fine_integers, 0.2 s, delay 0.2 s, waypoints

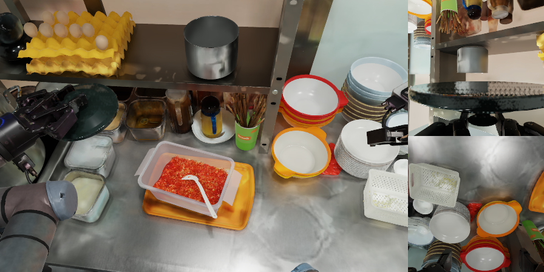R 374 -366 428, 50 -1 -87, 0 100 -1, 88. L 404 311 542, 80 -60 -5, 60 80 0, 38. Camera -16 7 957, 60 6 -80, 4 -100 -5
37438,-36645,42843,-61,26202,-163,8756,40448,31057,54233,5256,15603,-4955,3836

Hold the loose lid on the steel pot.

37440,-36645,42847,-61,26202,-163,8758,38056,31219,53631,5293,15612,-5000,20
